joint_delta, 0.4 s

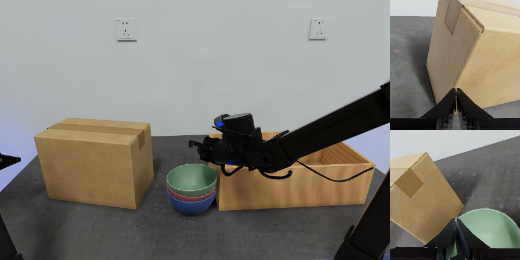R joints 45 79 40 21 12 33, 329 -32 193, 80 51 -32, 33 -81 -48, 0. L joints 49 118 92 -63 71 72, 386 490 154, 70 -62 -35, -55 -78 29, 0. Camera -326 29 521, 92 -7 -38, -7 -100 0

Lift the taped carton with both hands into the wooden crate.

R515612605499476469500 L475600680382483544500
